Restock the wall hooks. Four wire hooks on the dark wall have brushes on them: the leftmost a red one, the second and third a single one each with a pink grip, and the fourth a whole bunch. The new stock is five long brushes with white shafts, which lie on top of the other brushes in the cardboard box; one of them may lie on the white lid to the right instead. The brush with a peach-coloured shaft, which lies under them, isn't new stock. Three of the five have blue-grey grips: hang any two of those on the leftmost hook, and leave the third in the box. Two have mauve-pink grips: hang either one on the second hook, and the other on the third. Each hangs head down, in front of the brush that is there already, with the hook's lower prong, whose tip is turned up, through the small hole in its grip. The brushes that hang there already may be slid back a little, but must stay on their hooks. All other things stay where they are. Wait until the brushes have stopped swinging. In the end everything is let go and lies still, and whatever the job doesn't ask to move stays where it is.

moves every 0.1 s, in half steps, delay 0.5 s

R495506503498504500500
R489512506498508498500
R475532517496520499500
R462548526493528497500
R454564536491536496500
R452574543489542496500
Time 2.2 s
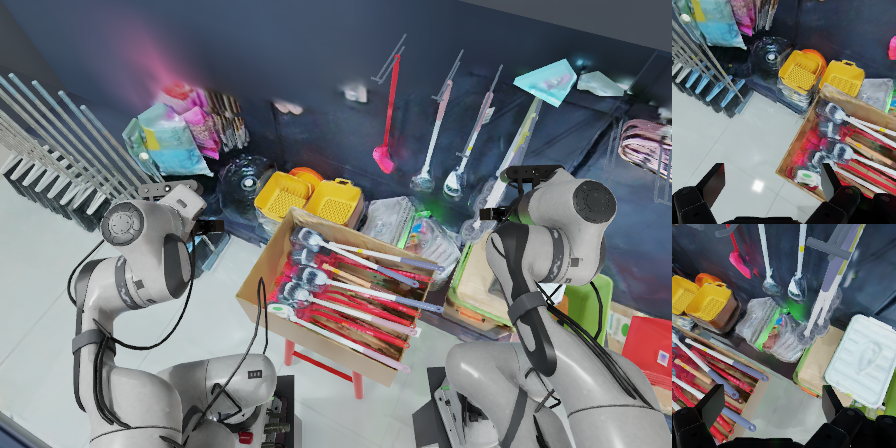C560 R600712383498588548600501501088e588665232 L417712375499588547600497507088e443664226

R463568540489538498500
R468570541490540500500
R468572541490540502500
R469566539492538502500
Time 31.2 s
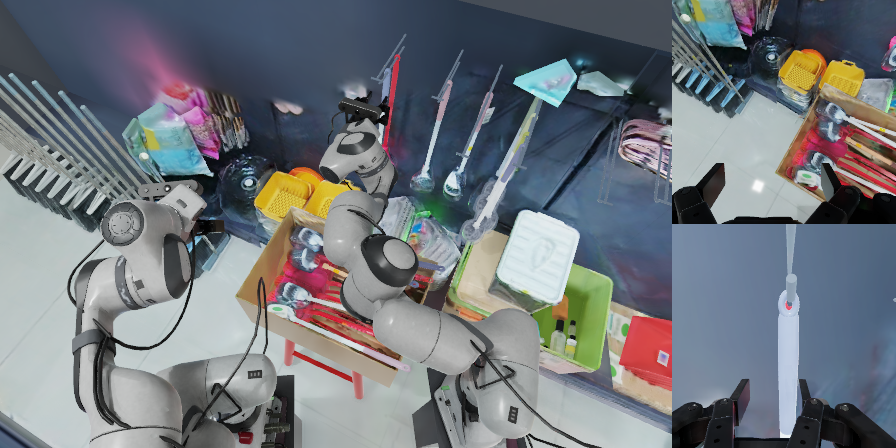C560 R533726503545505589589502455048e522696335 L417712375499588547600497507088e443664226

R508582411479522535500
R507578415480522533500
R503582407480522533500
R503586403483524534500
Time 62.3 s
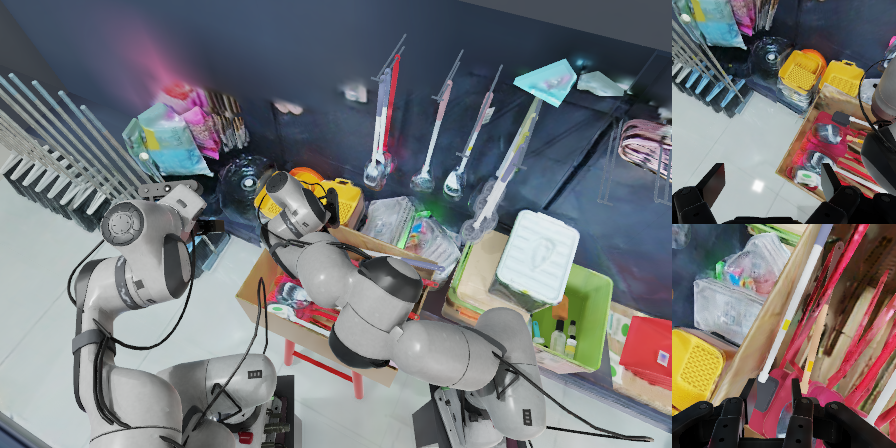C560 R493794418534594509502509400036e518681313 L417712375499588547600497507088e443664226

R479562459490510522500e500506508
R478554462492508520500
R476550462491504518500
R478544464491502516500
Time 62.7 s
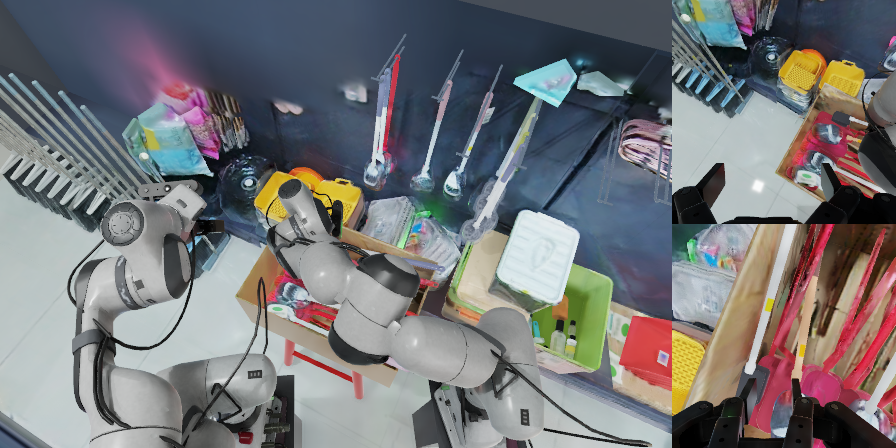C560 R491806415523597505492507401036e518683315 L417712375499588547600497507088e443664226

R479538466491500516500
R481530467493500516500
R481526469493498514500
R481524467492498512500
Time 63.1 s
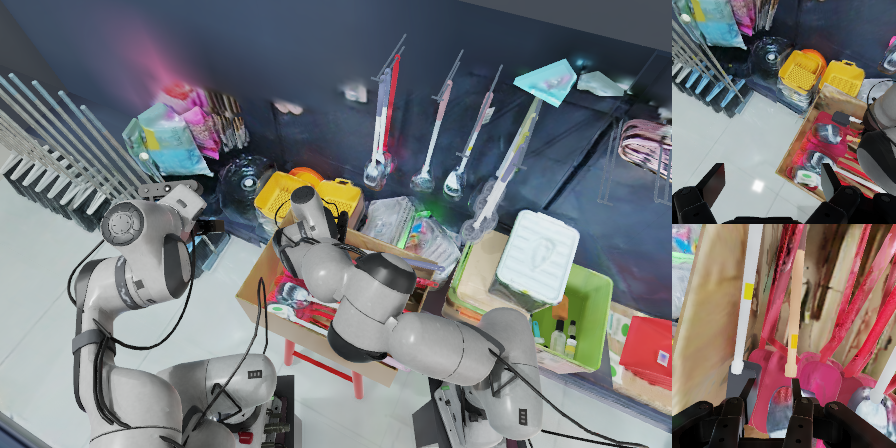C560 R490815414514599503482505402036e517686317 L417712375499588547600497507088e443664226

R479522468492498512500
R479524468492498512500
R479518468492496512500
R481512467492496510500
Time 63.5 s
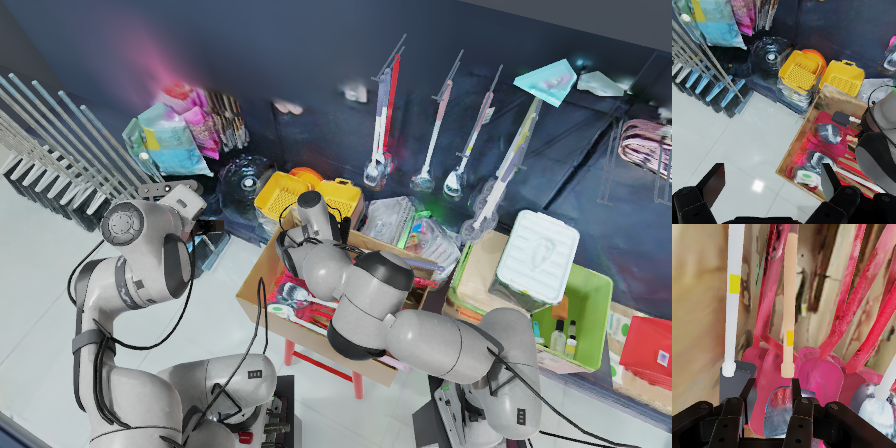C560 R490821413509600502478504403036e517688319 L417712375499588547600497507088e443664226

R481506469493494507500
R479504470493494507500
R479504468493494507500
R479504468493494507500
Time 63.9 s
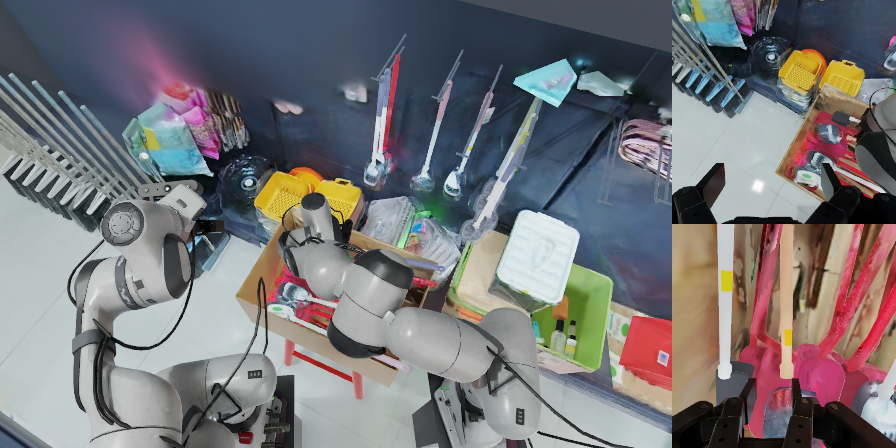C560 R490823413507600502476504403036e517688320 L417712375499588547600497507088e443664226

R484500471493494506500
R490496480495496505500
R495490487
R498488492
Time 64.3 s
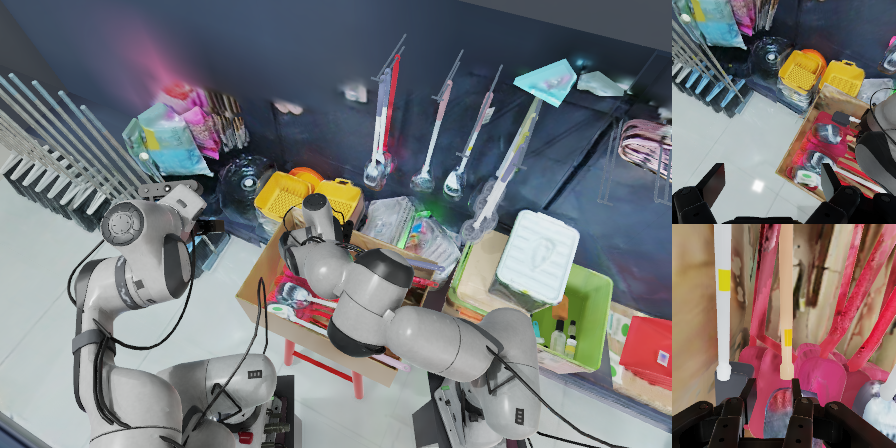C560 R489825413506600502476503403036e517689320 L417712375499588547600497507088e443664226

R501490496
R502494498
hold
R502504498
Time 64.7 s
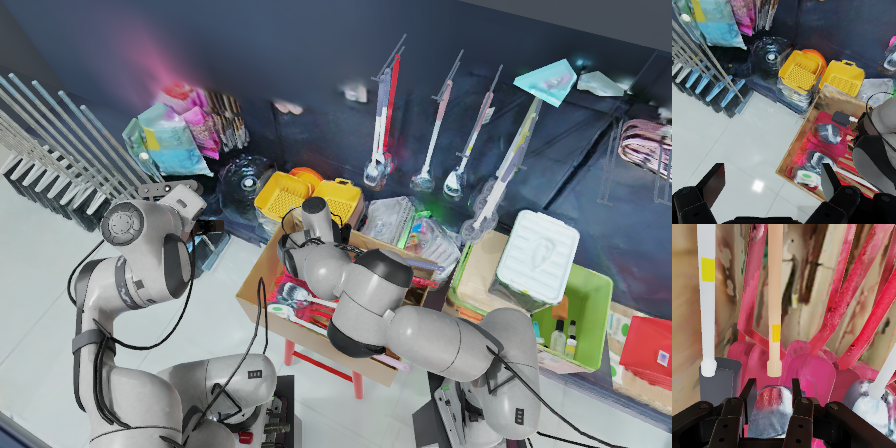C560 R487826410504600500478501402036e517689320 L417712375499588547600497507088e443664226

R500506498
R500504500
R500504502
R501502504
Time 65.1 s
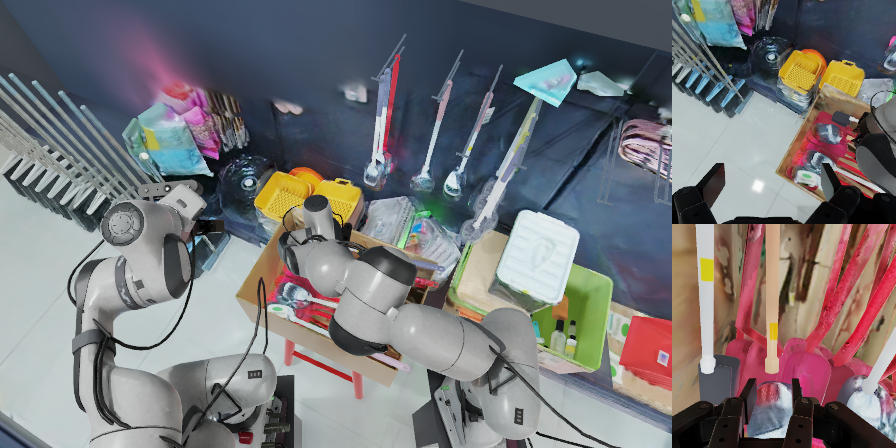C560 R487824409502600499478499402036e518687321 L417712375499588547600497507088e443664226

R501502504
R501502504
R501502504
R511506504
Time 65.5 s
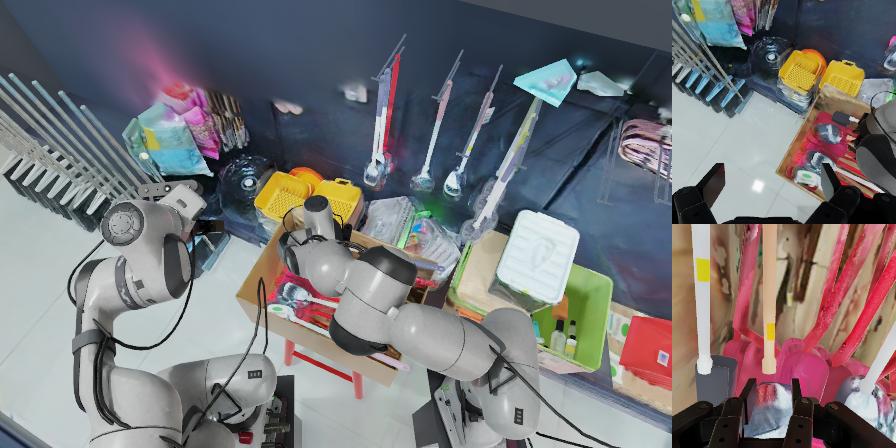C560 R487824409502600498478499402036e518686321 L417712375499588547600497507088e443664226

R519512502
R545522499502502498495
R565532497500502498495
R570542494500502500493
R566548495
R546536495
R526538497e493524506
R510540500e488532502
R502538502
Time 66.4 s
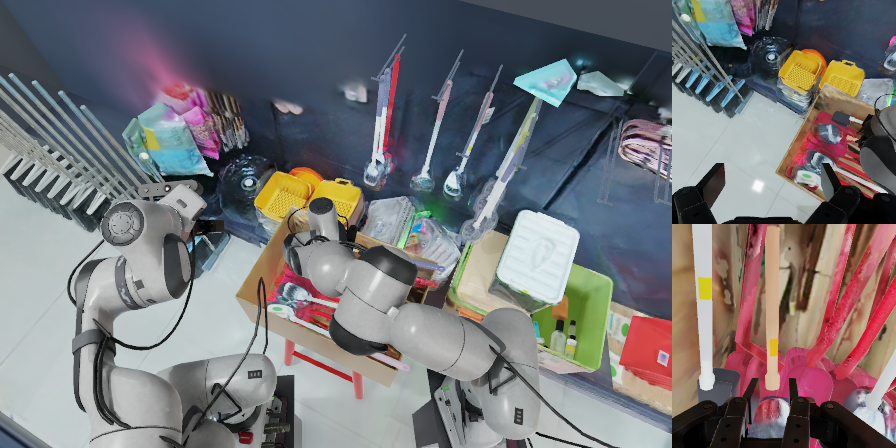C560 R493827408504600499477500403030e518686321 L417712375499588547600497507088e443664226

R501538504
R495536507
R492534510
R490528512
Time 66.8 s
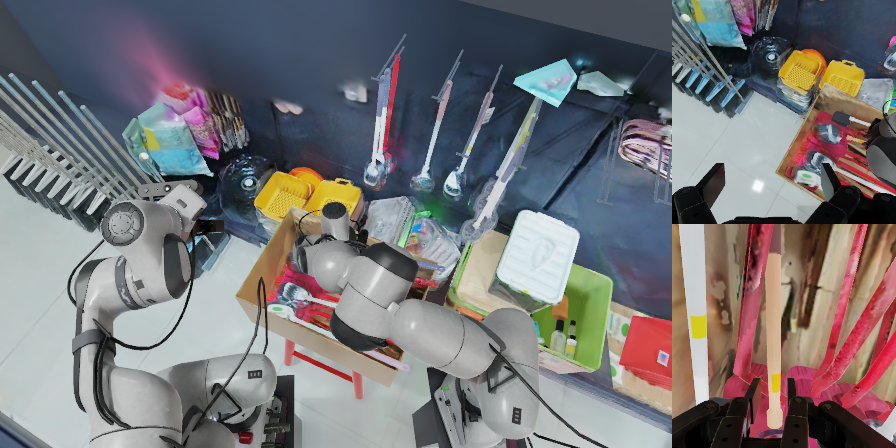C560 R501832407503600498476499403028e519687323 L417712375499588547600497507088e443664226

R490528512
R491528514e488536502
R491528514e488536502
R491526514
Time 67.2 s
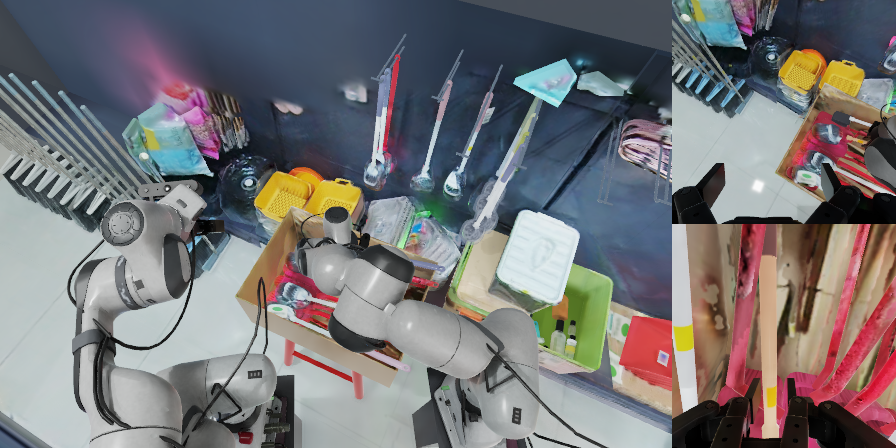C560 R502836406503600498476499403028e518690323 L417712375499588547600497507088e443664226

R492524512
R492518512
R492514512
R492510510
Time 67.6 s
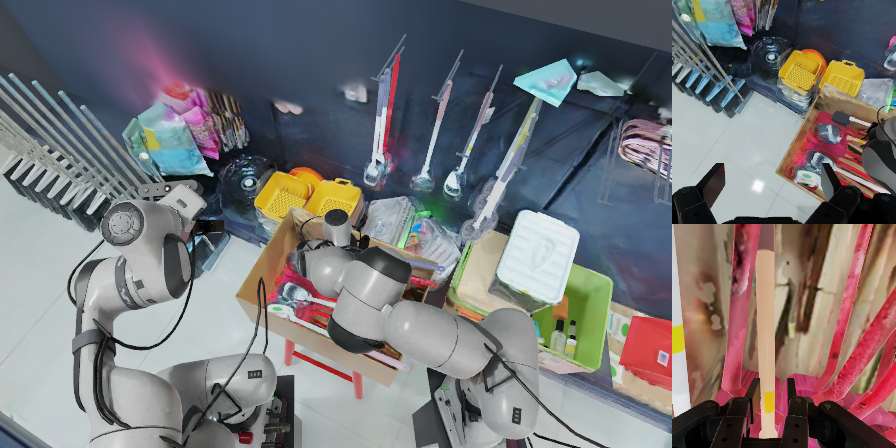C560 R502839406503600499476499403028e517693323 L417712375499588547600497507088e443664226

R492508510
R494508509
R497506507
R499502506
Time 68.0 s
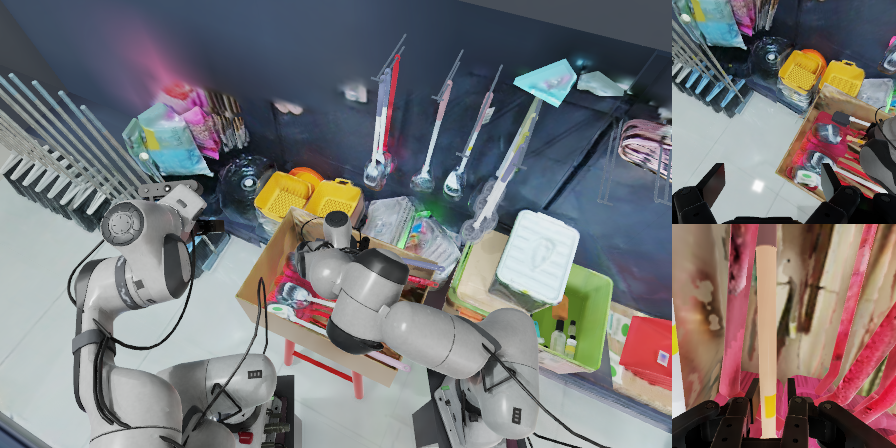C560 R502841406503600499476500403028e516694323 L417712375499588547600497507088e443664226

hold
hold
R502496498
R501498496
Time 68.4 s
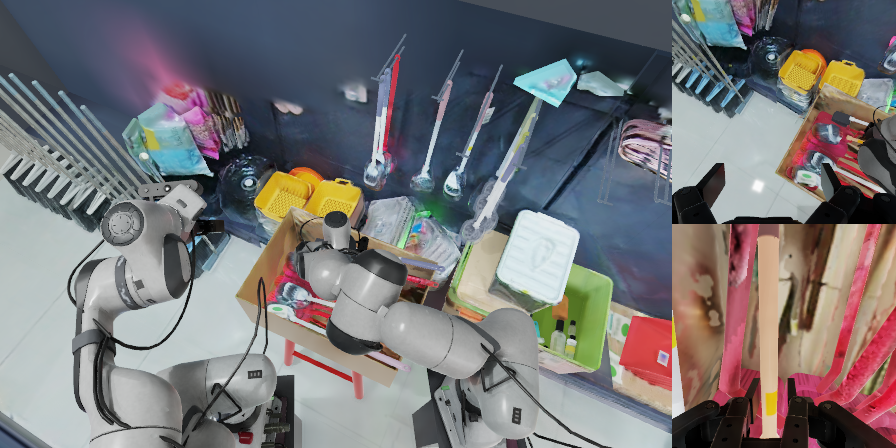C560 R501842407503600499477500403028e516696323 L417712375499588547600497507088e443664226

R501498496
R499498496
R499498496
hold
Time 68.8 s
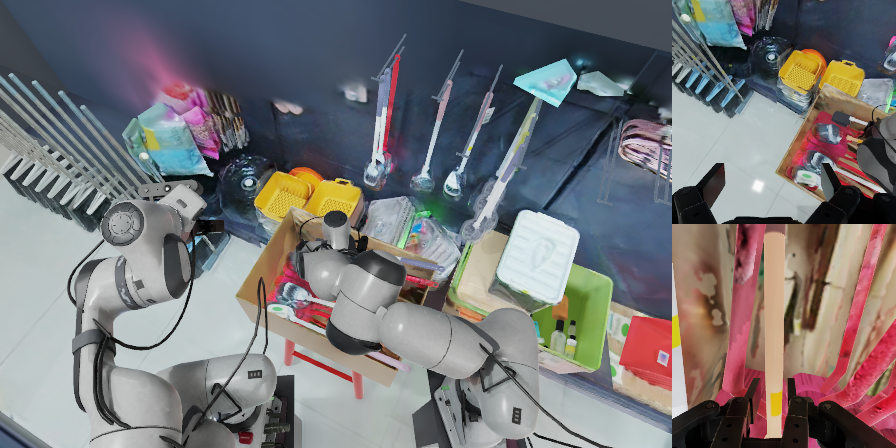C560 R501843408503600499477500403028e516697324 L417712375499588547600497507088e443664226

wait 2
R500498498500500500472
R502498498500500500472
R502498498500500500475
R502498498500500500484
R502498498500500500484
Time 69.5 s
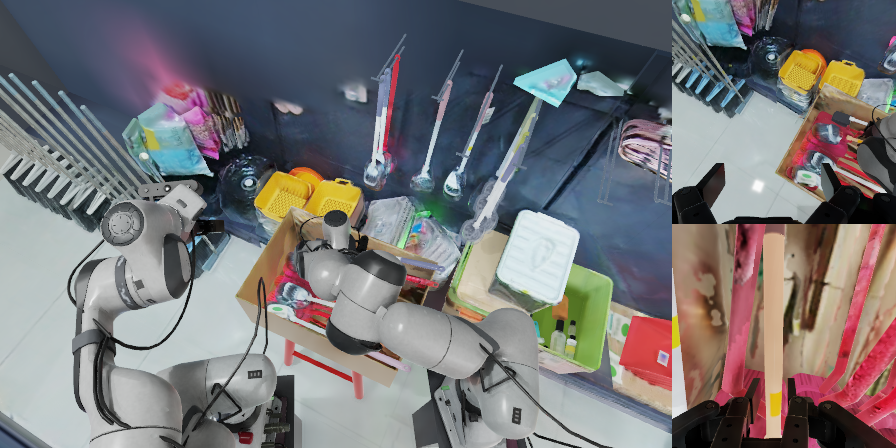C560 R501843408503600499477500403028e516697324 L417712375499588547600497507088e443664226

R502498498500500500484
R502496498
R499494496
R499492494500504498490
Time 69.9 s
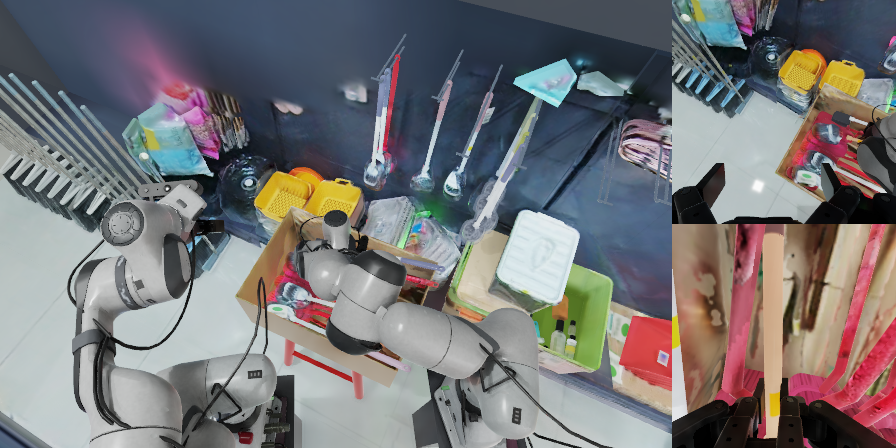C560 R501843408503600499477500403016e515697323 L417712375499588547600497507088e443664226

R498490492500506498490
R496490489500514498490
R493490485500520498490
R492490483500524498490
R494490483500526498490
R495492485499526496490
R497494484499526496490e489504474
R497496486501524496490e489508474
R498502490501522496490
R501506494503516495490
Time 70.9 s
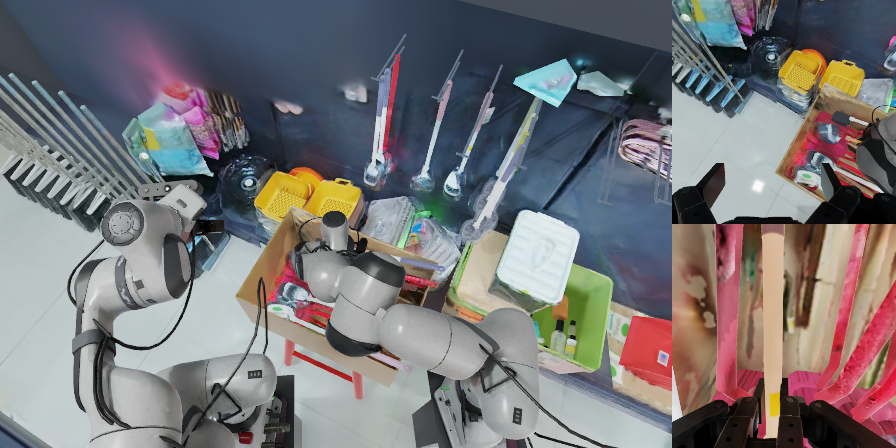C560 R500842406503600498470499405016e515697322 L417712375499588547600497507088e443664226

R504510499503512495490
R507508503503510495490
R507506507504508497490
R507506507504506497514
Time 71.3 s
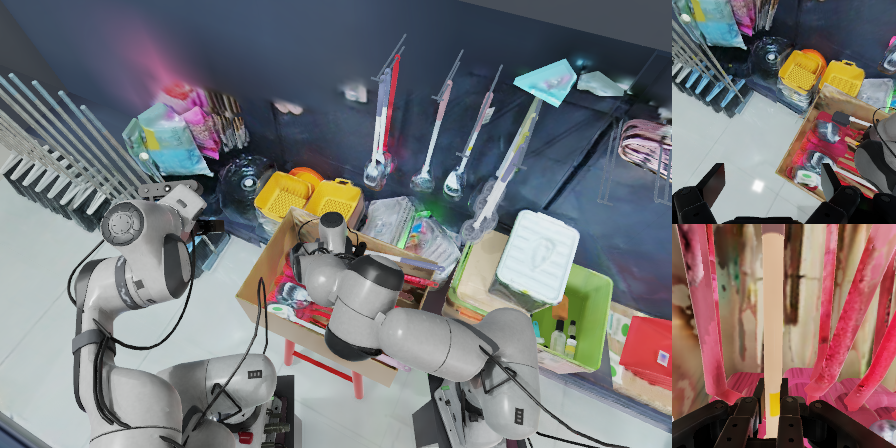C560 R498842404503600496460498408016e514697320 L417712375499588547600497507088e443664226

R507504507504506497514
R507504505503504495514
R505504503502502498506
R502504500
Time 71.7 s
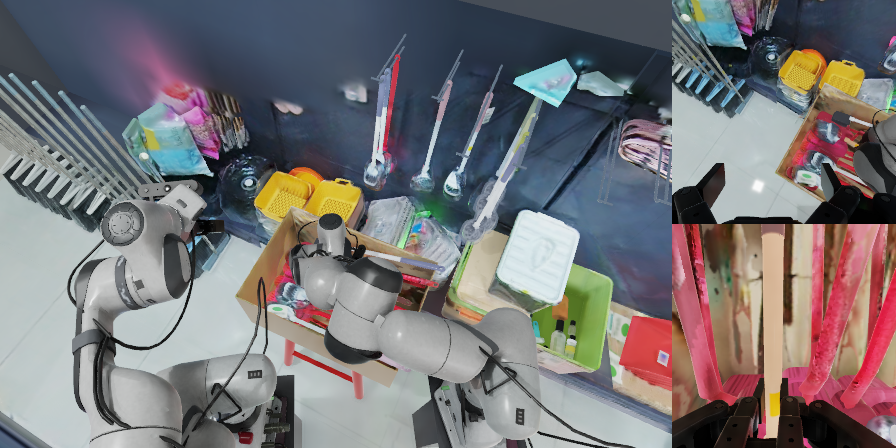C560 R498842403503600496457498410016e514697319 L417712375499588547600497507088e443664226

R500504500
hold
hold
hold
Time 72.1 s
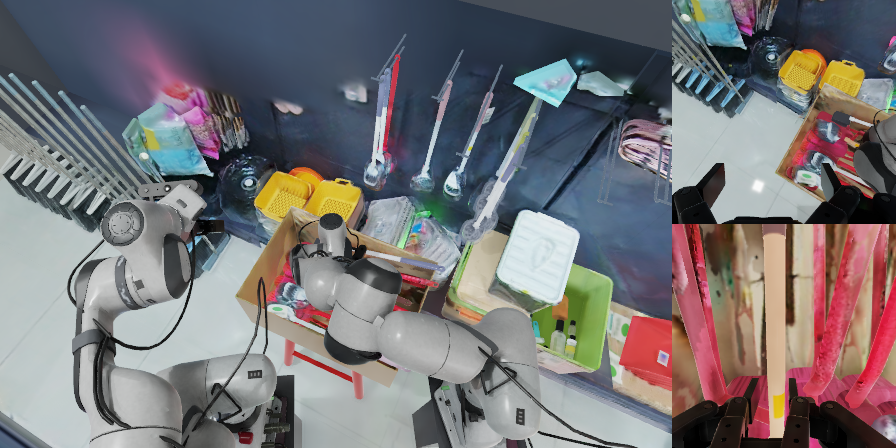C560 R499842403504600497454499411030e514698319 L417712375499588547600497507088e443664226

hold
hold
hold
R498494500
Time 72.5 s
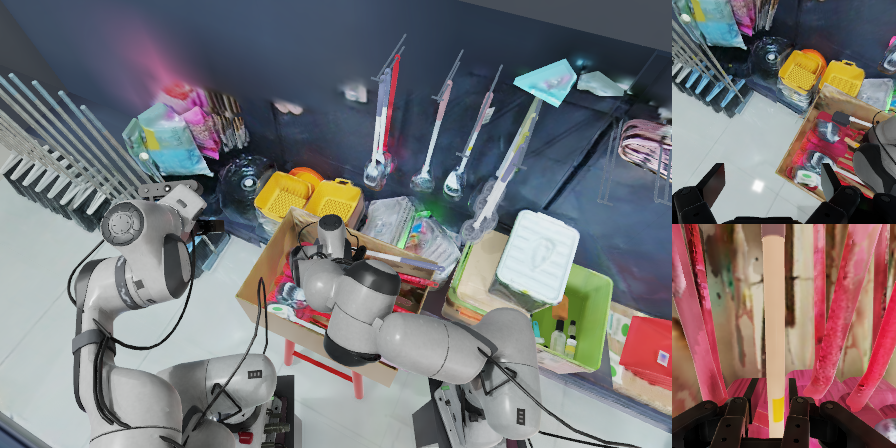C560 R499843403505600498454500411030e513698318 L417712375499588547600497507088e443664226

R498488500
R498464500
R498440498
R497414495
R497396486
R504390479
R513388473497502496500e522414457
R518388470e525416452
R524388467497504495500
R524416467497504495500
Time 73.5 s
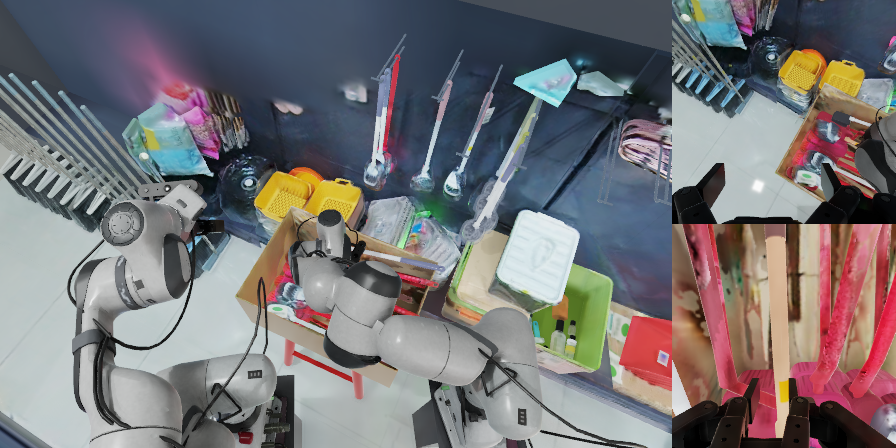C560 R497835407504600499454501411030e514695316 L417712375499588547600497507088e443664226

R535420462500508492500
R547420460502512489500
R555414458504514489500
R567416449506516489500
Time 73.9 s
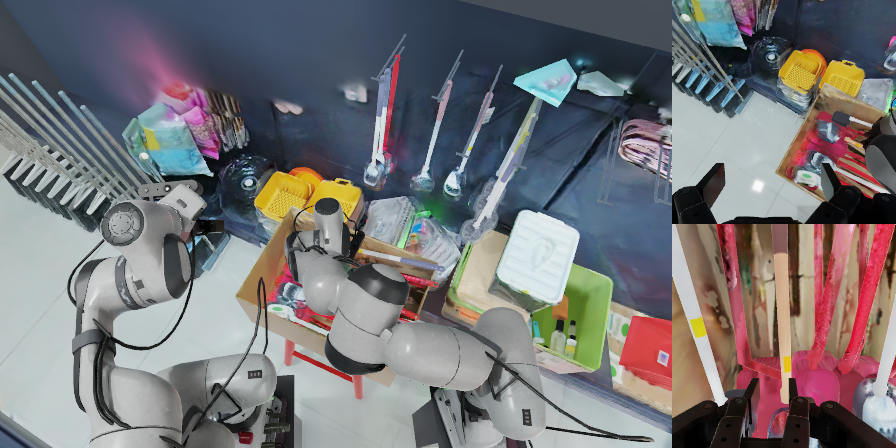C560 R497821407504600500454502411030e515687311 L417712375499588547600497507088e443664226

R576422444506520489500e534436426
R588430439505522487500e535442423
R575450446502516489500
R579460447502516489500 L505504503500502502500
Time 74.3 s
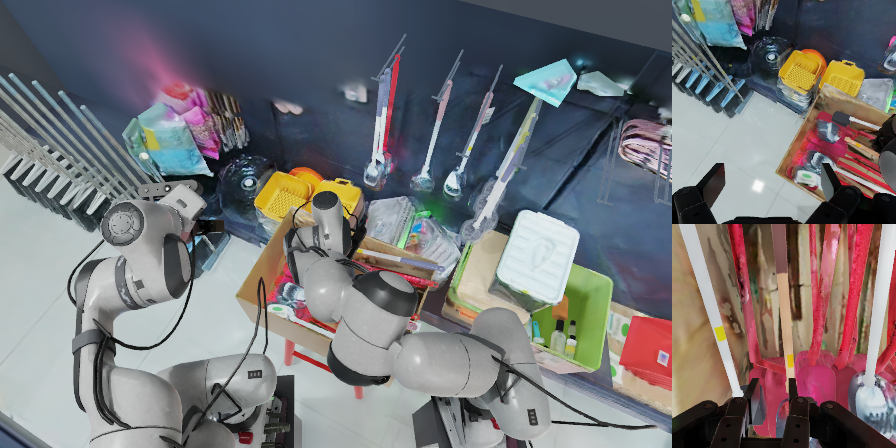C560 R499809406507600503450506414030e517681304 L417712375499588547600497507088e443664226

R585464448500518492500 L511508506498504502500
R595460448502520491500 L516512507499506504500
R582466451500516492500 L516512509499506504500
R583468448499514494500 L528522515498510509500
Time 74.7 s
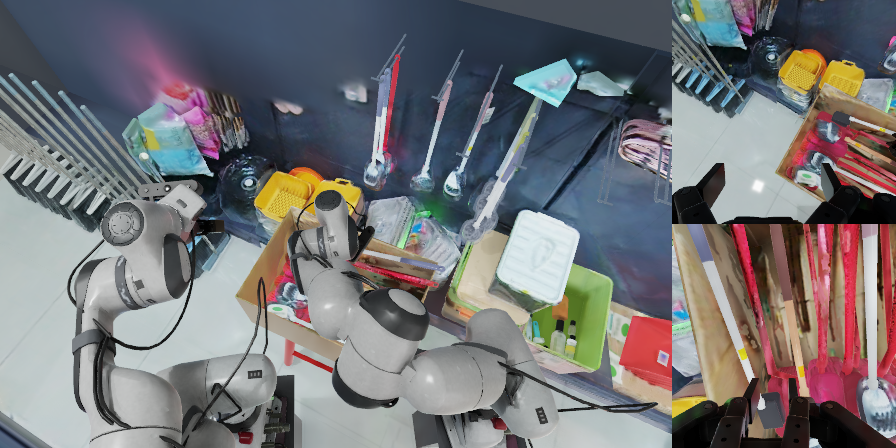C560 R509796401514599509442515420030e520675293 L417712375499588547600497507088e443664226

R585472446499516494500 L539532519496512511500
R595470446499518494500e538464456 L548540525497516515500
R582478451497514496500 L540538525498514513500
R586478450497514496500 L545544530499516515500
